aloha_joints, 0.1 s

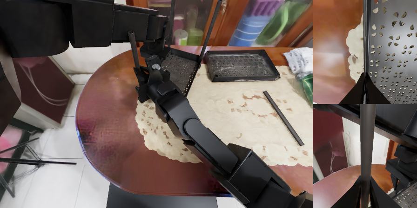R joints -13 6 47 -108 -8 -14 26, 521 84 173, 81 59 -5, 59 -81 0, 13. L joints 81 -7 -110 59 105 27 -73, 636 37 61, -13 6 -99, -41 -91 0, 2. Torso joints 120. Base. Camera 220 25 487, 50 1 -87, 1 -100 -1
[1.410, -0.115, -1.917, 1.030, 1.829, 0.464, -1.271, 0.02, -0.220, 0.098, 0.825, -1.890, -0.140, -0.252, 0.450, 0.13, 0.120, 0.000, 0.000, 0.000]

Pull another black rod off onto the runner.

[1.404, -0.112, -1.920, 1.013, 1.830, 0.445, -1.286, 0.00, -0.167, 0.004, 0.844, -1.903, 0.038, -0.390, 0.501, 0.00, 0.120, 0.000, 0.000, 0.000]
